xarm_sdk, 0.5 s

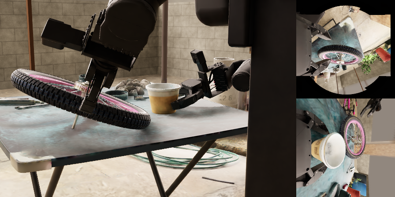R 387 -113 25, 23 92 -33, 97 -23 5, 108. L 141 276 140, 81 -21 -55, 38 -54 75, 85. Camera -652 706 296, 79 -59 -19, -60 -80 0
right.set_servo_cartesian([386.8, -113.3, 24.7, 171.5, -70.6, 84.8])
right.set_gripper_position(850)
left.set_servo_cartesian([141.0, 275.5, 140.1, 126.4, -20.9, 60.8])
left.set_gripper_position(668)

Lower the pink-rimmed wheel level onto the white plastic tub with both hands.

right.set_servo_cartesian([381.7, -133.4, 31.2, 171.5, -70.6, 84.8])
left.set_servo_cartesian([141.0, 275.5, 140.1, 126.5, -20.9, 60.7])
left.set_gripper_position(666)
